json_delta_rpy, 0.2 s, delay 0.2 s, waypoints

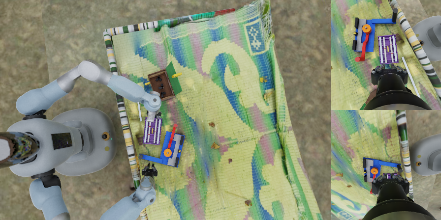R 497 -254 158, 10 33 -94, -95 31 0, 16. L 580 29 85, -5 -21 -98, -91 41 -4, 26. Camera 634 -57 1429, 2 9 -100, 97 -22 0

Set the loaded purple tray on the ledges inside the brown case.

{"right": {"position": {"x": 0.1, "y": 0.4, "z": -0.1}, "rotation": {"roll": -0.1, "pitch": 0.0, "yaw": 0.0}, "grip": 0.14}, "left": {"position": {"x": -31.2, "y": -64.7, "z": -12.0}, "rotation": {"roll": -6.6, "pitch": 5.3, "yaw": 5.7}, "grip": 0.21}}
